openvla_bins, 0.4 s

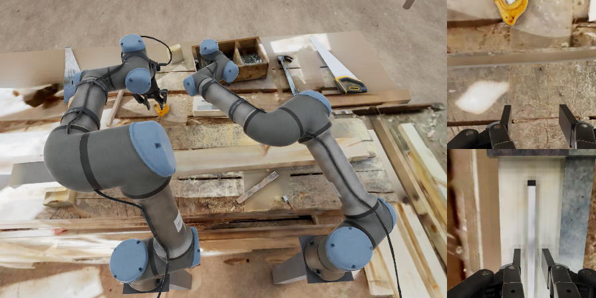R -57 -257 1272, 1 51 86, 0 86 -51, 23. L -291 -179 1064, 1 52 85, 100 -1 -1, 50. Camera 996, -1 -51 -86

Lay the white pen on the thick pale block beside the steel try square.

137 111 92 129 128 128 173 128 128 128 128 128 128 147
